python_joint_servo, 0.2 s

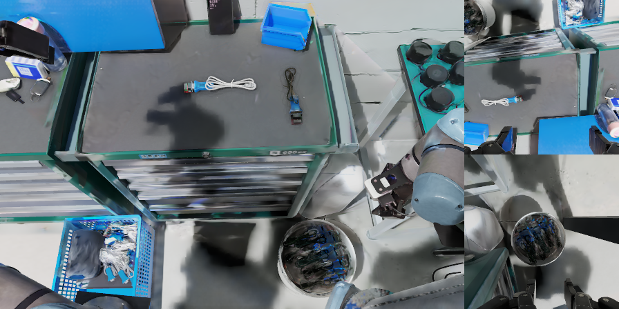R joints 65 -85 142 -137 -87 -108, 336 -292 -17, -14 13 -98, -98 11 15, 36. L joints 71 -127 113 -103 -82 -14, 374 353 417, 48 -2 -88, 3 100 -1, 88. Camera 77 13 751, 43 7 -90, 9 -100 -4
right.servo_j([1.136, -1.479, 2.481, -2.390, -1.517, -1.881])
right.gripper.move(0.036)
left.servo_j([1.245, -2.209, 1.968, -1.805, -1.438, -0.249])
left.gripper.move(0.088)

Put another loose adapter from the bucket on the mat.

right.servo_j([1.103, -1.123, 2.387, -2.638, -1.488, -2.026])
